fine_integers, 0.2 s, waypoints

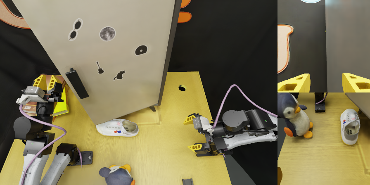R 6 -180 285, 5 88 -47, 100 -5 1, 93. L 200 350 463, 87 -12 47, -14 -99 0, 34. Camera -194 27 927, 55 -2 -84, -6 -100 -2
603,-17976,28465,-16044,-15385,-9663,9316,20016,34979,46287,15519,-1083,25931,3364

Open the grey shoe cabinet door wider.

603,-17977,28464,-16045,-15386,-9663,9434,19721,33844,46326,15164,-1445,25604,3279
